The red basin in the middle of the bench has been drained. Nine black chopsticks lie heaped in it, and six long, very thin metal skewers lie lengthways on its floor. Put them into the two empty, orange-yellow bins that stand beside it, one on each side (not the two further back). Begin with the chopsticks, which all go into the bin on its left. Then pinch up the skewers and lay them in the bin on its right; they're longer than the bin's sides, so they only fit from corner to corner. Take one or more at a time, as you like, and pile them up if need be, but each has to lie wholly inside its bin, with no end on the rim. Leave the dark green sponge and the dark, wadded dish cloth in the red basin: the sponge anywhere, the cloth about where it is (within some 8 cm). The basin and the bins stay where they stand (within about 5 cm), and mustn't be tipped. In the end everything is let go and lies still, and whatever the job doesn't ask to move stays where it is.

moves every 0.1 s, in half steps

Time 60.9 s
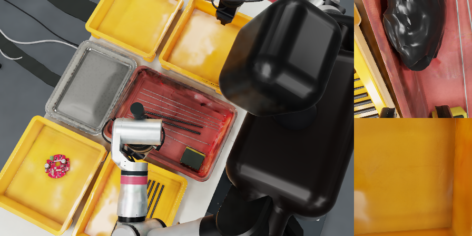C577 R548741402502600502550497587045e603691375 L476745286500600499556501583029e480683222

L556504631502444499500
L550532618502458499500
L546560604502470499500e531518600
L533586566500484500500e532516569
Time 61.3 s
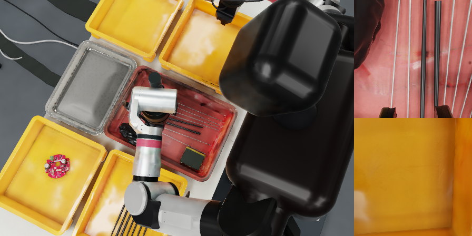C577 R548741402502600502550497587045e603691375 L486754309500600501529499596029e486689243

L517596541
L509578514
L507552501
L500524500
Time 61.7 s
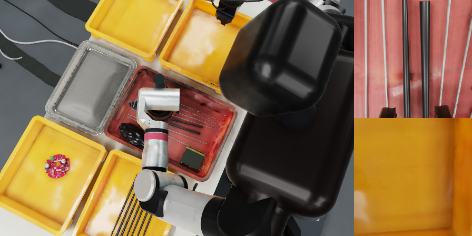C577 R548741402502600502550497587045e603691375 L487768312500600500529500596029e491692249

L502508499
hold
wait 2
L501506502
L502514504
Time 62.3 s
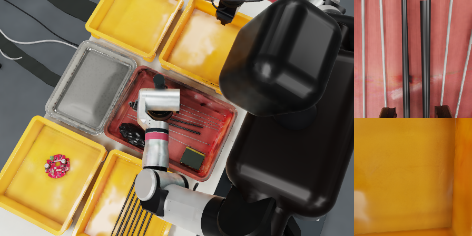C577 R548741402502600502550497587045e603691375 L487769312500600500529500596029e491692249

L503518501
L503520501
L500520500
L502518499
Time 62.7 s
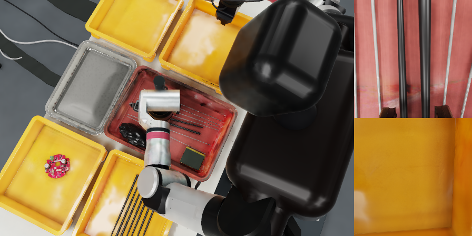C577 R548741402502600502550497587045e603691375 L487773313500600500529500596029e493693250

L502518499
L502518499
L500514500
L500510500
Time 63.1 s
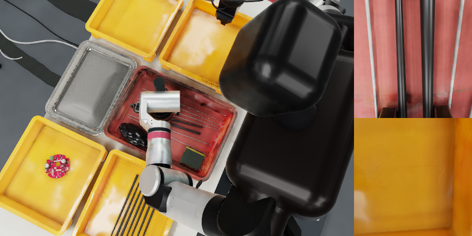C577 R548741402502600502550497587045e603691375 L488776313500600500529500596029e494694251

L502508499e494492507
L500500500
L500500500
L505498497
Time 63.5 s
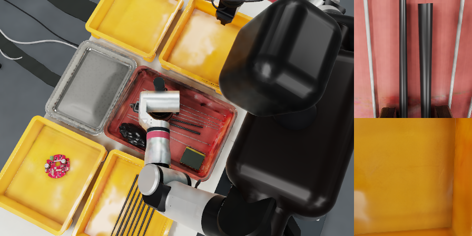C577 R548741402502600502550497587045e603691375 L487776313500600501529499596029e493693251

L504498498
L501498497500500500495
L499500498500500500495
L499500498500500500490
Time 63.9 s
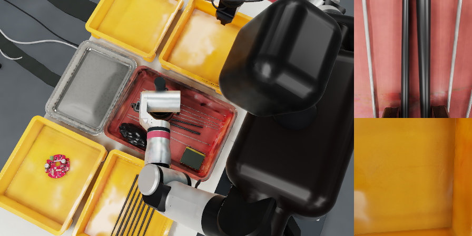C577 R548741402502600502550497587045e603691375 L488776313500600501529499596023e493693251

L499500498500500500490
L499500498500500500490
L499500498500500500492
L500500500500500500493
